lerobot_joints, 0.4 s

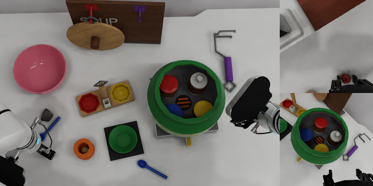R joints 38 51 -149 -120 -132 -46 -154, 339 -247 172, 41 13 -90, 73 -64 24, 61. L joints -37 -81 149 82 115 59 -18, 275 267 23, 0 0 -100, 50 87 0, 35. Camera 99 11 1040, 31 -1 -95, -4 -100 0
{"right_j1.pos": 38.0, "right_j2.pos": 51.4, "right_j3.pos": -149.2, "right_j4.pos": -119.7, "right_j5.pos": -132.3, "right_j6.pos": -46.3, "right_j7.pos": -153.9, "right_grip.pos": 98, "left_j1.pos": -37.4, "left_j2.pos": -81.4, "left_j3.pos": 149.2, "left_j4.pos": 81.7, "left_j5.pos": 115.4, "left_j6.pos": 59.2, "left_j7.pos": -17.6, "left_grip.pos": 57}

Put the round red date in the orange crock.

{"right_j1.pos": 38.0, "right_j2.pos": 51.4, "right_j3.pos": -149.2, "right_j4.pos": -119.7, "right_j5.pos": -132.3, "right_j6.pos": -46.3, "right_j7.pos": -153.9, "right_grip.pos": 100, "left_j1.pos": -37.2, "left_j2.pos": -82.5, "left_j3.pos": 149.5, "left_j4.pos": 80.1, "left_j5.pos": 115.9, "left_j6.pos": 58.5, "left_j7.pos": -17.3, "left_grip.pos": 51}
